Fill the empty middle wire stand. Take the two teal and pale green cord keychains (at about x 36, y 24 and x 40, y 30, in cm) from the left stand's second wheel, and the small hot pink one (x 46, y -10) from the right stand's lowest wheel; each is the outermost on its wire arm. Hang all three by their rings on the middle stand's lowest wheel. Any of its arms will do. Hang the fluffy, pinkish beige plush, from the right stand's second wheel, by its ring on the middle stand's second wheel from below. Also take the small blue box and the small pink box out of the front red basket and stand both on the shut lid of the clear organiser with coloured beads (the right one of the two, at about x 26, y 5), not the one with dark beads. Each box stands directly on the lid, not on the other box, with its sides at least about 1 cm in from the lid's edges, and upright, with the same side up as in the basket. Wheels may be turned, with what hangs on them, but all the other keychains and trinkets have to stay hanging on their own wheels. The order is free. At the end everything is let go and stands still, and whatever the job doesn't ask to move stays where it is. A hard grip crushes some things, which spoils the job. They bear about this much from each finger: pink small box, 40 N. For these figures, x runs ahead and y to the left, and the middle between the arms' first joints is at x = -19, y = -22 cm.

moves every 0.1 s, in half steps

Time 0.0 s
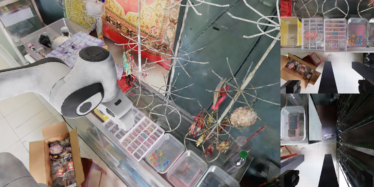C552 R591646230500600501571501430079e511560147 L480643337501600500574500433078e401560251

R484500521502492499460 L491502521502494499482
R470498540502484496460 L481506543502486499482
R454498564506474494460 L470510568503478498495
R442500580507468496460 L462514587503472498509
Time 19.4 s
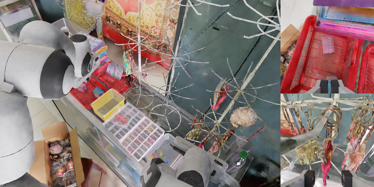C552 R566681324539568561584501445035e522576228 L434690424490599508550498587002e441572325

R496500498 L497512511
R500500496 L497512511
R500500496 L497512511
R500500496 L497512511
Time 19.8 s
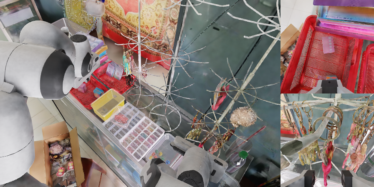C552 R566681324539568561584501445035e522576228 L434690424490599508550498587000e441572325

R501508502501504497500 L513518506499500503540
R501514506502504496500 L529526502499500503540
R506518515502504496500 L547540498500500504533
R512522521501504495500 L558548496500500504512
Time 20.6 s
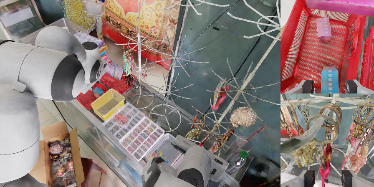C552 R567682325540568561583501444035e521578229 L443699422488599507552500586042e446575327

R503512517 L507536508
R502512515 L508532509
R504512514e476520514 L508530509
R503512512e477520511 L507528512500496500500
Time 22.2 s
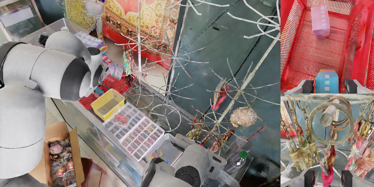C552 R568683328542567561582500443035e518581231 L444706423487599507550501587042e448580332

R500498496
R500498496
R500498496 L500496496
R498496497 L500498496
R499496498 L500498496
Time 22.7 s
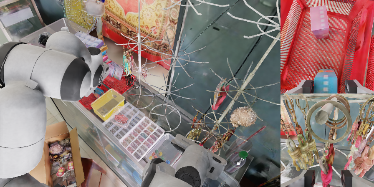C552 R568684327542567561582499443035e518581231 L444706423487599507550501587042e448580332

L500498496
L500498496
L500498496
L500498496
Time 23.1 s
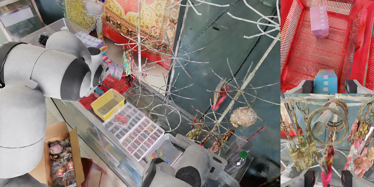C552 R568683327542567561582500443035e518581231 L444706423487599507550501587042e448580332

L500498496
L500498496
L500498496
L500498496
L500498496
L500498496
R501500502 L502500492500502500500
R503500505 L504502486
R501500506500498500500 L504508486499504498500
R502500508 L506514490
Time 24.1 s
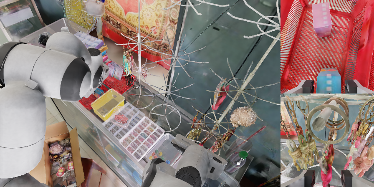C552 R568683327542567561583500444035e518581231 L444707422487599506550501586042e448580332

R502500508 L503514494
R502498508 L502516499
R501498509 L498520501
R500498507 L498524504
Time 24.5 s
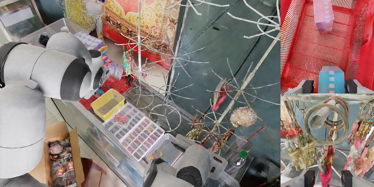C552 R568683327542567561583500444035e519581231 L445709420488599506550501586042e448580332

R500498507 L499524505
R500498507 L497522506
R500498507 L498518508
R501500506 L496514509
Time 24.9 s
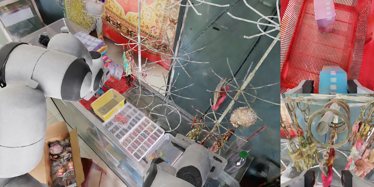C552 R568683328541567562583500444035e519581231 L445710420488599506550501587042e448581332

R500502504 L496512509
R501504502 L496512509
R501504502 L498512508
R501504502 L500508507
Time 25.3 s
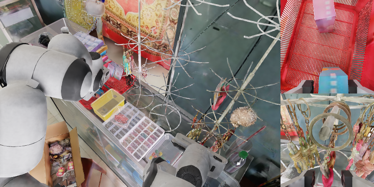C552 R568683328541567562583500444035e519581231 L444711420488599506551501586042e448581333

R501504502 L501504509
R501504502 L502502508
R501504502 L502498508
R501504502 L501498506
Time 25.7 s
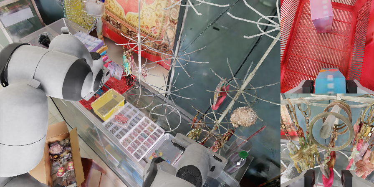C552 R568683328541567562583500444035e519581231 L444712421488599507552501586042e448582333

L501498502
hold
hold
hold
hold
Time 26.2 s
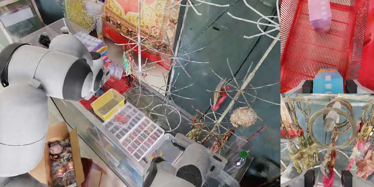C552 R568683329541567561583500444035e519581231 L444711421488599507552500586042e448582333

hold
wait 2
L499500498500500500495
L499500498500500500495
L499500498500500500494
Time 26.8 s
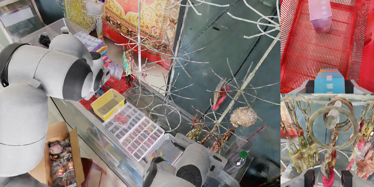C552 R568683329541567561583500444035e519581231 L444712421488599507552501586034e448582333

L499500498500500500494
L499500498500500500495
L499500498500500500494
L499500498500500500494
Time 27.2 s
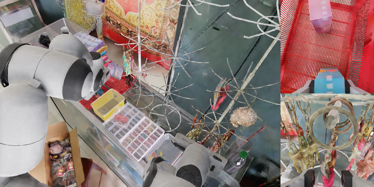C552 R568683329541567561583500444035e519581231 L444712421488599507552501586027e448582333

L499500498500500500494
L499500498500500500495
L501500497500500500495
L501482497500500500507
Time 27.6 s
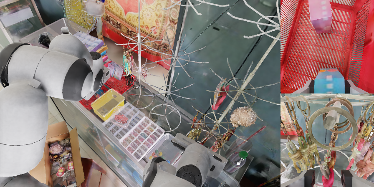C552 R568683329541567561583500444035e519581231 L444712421488599507552501586027e448582333

L501466497
L501438497
L498410497
L489378485501508502500
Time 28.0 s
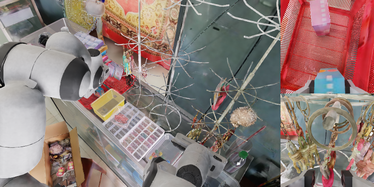C552 R568683329541567561583500444035e519581231 L444706422489599506551500586027e447579331

L483358471501514502500
L496364429501524502500
L513380391500532500500
L531414371498534501500
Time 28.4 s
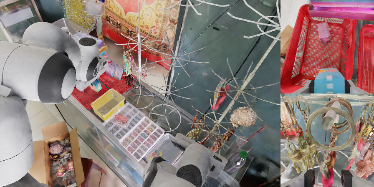C552 R568683329541567561583500444035e519581231 L444689417489599509560500580027e442569320

L543440367498534501500
L544458373498532501500
L528472405500522500500
L525474412502522499500
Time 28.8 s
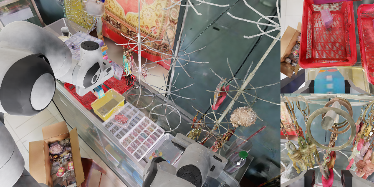C552 R568683329541567561583500444035e519581231 L451683403490599508571502570027e438561308

L525474412504522500500
L533472405504526500500
L528474421505518497500
L533474418505518497500
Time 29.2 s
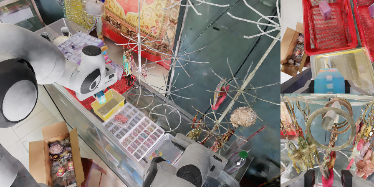C552 R568683329541567561583500444035e519581231 L455681392490599508579503561027e434557301

L536474414505520497500
L542474404505522497500
L535478420505516497500
L539480420505516497500
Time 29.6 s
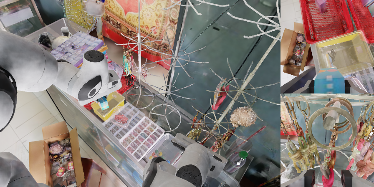C552 R568683329541567561583500444035e519581231 L460678383491599509585503553027e429555294

L544482417505520497500
L553486407505522497500
L542488425505516497500
L546494425505516497500
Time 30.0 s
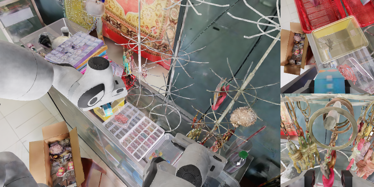C552 R568683329541567561583500444035e519581231 L467677373493599510590502543027e426554289

L552498426505518497500
L562504420503522498500
L551504436505516497500
L556510437505516497500
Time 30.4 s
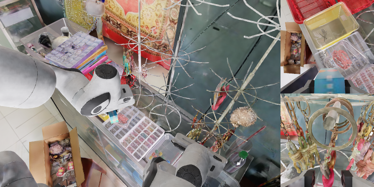C552 R568683329541567561583500444035e519581231 L475678364494599511594502534027e425553286

L561514442505516497500
L570520437505518497500
L556518449503514498500
L560526452503514498500
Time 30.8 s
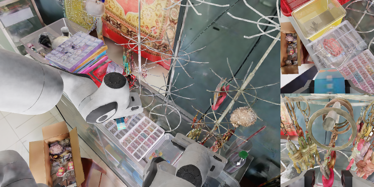C552 R568683329541567561583500444035e519581231 L483679358495599512597502526027e426553285

L563532454503514498500
L575540450503516498500
L562536459503512498500
L563544461502512499500
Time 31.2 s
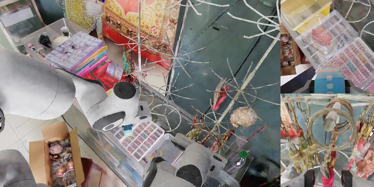C552 R568683329541567561583500444035e519581231 L491682351496599513598501517027e431554287

L566550466502512499500
L565550472502510499500
L555560480502506499500
L544564488
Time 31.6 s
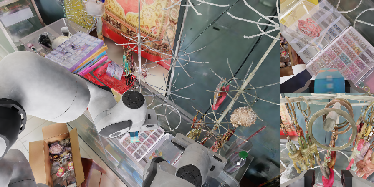C552 R568683329541567561583500444035e519581231 L499689346497599512599501511027e438556290

L532562495
L525548499
L521542500
L519536501
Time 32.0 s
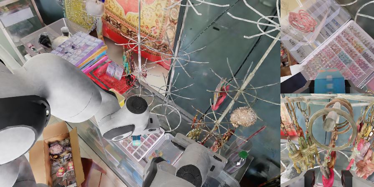C552 R568683329541567561583500444035e519581231 L501696346497599512599502511027e445558294

L518532499
L516530500
L516526500
L514526501
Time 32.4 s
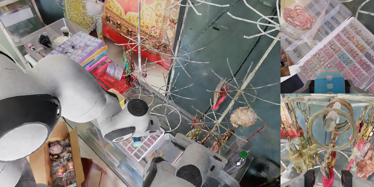C552 R568683329541567561583500444035e519581231 L501699346497599512599502511027e448559296

L513526499
L512524500
L512520500
L510514501
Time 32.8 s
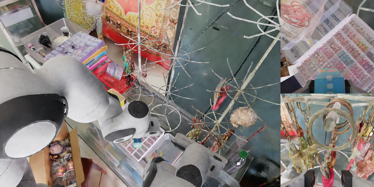C552 R568683329541567561583500444035e519581231 L502701345497599512599502511027e450561298

L510510501
L510506501
L510506501
L510506501
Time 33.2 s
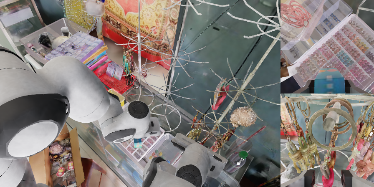C552 R568683329541567561583500444035e519581231 L502702346497599513599501511027e451561298

L509506499
L506504499
hold
hold
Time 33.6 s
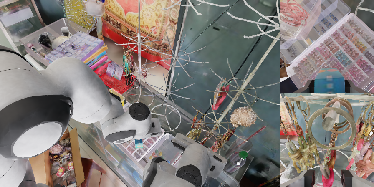C552 R568683329541567561583500444035e519581231 L503702345498599513599501511027e452561298

hold
hold
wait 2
R499500498500498500495 L498498501500502500527
R499500498500498500495 L498498501500502500527
